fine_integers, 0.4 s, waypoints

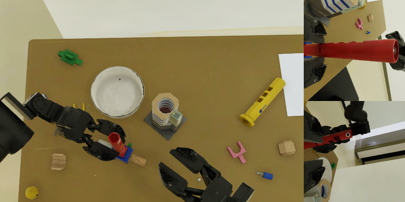R 258 -68 233, 70 70 -12, 68 -71 -19, 33. L 319 61 132, -42 -76 -50, -87 49 0, 28. Camera 154 -16 1156, 27 -3 -96, -10 -100 0
25789,-6778,23280,-18826,-5743,-15441,3337,31874,6087,13220,10926,-18652,6354,2760

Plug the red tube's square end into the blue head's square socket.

25799,-6762,23299,-18824,-5744,-15442,3363,31853,6091,12733,10903,-18661,6326,0
